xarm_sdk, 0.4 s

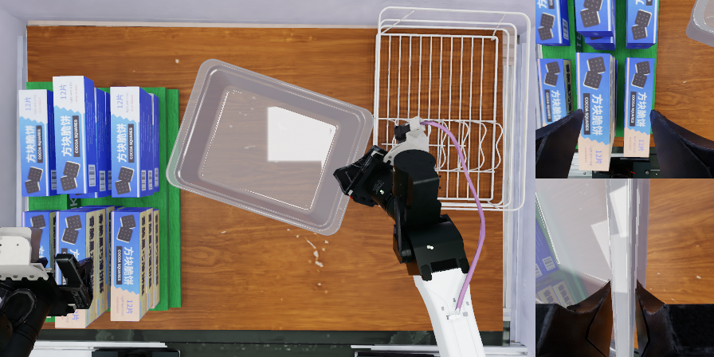R 453 -139 179, 52 36 -77, -24 -81 -54, 16. L 311 314 338, 62 1 -78, 2 -100 0, 67. Camera 452 8 971, -2 0 -100, 2 -100 0
right.set_servo_cartesian([453.5, -139.5, 179.2, -145.3, -19.5, -29.2])
right.set_gripper_position(161)
left.set_servo_cartesian([311.0, 314.5, 338.2, -179.8, -38.7, 0.9])
left.set_gripper_position(665)

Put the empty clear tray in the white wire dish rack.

right.set_servo_cartesian([457.7, -140.0, 227.6, -138.8, -21.7, -37.8])
right.set_gripper_position(0)
left.set_servo_cartesian([312.0, 314.4, 337.3, -179.8, -38.6, 0.9])
left.set_gripper_position(667)
